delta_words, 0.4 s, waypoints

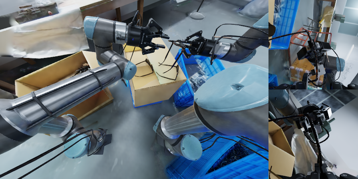R 232 281 420, -95 -2 30, 18 -83 52, 6. L 135 239 362, 98 19 2, 18 -96 23, 35. Camera 1108, 0 89 45, 100 0 0

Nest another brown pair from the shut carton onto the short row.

R close 6 L right 55 down 7 away 1 tipnear 1 tipleft 1 close 1
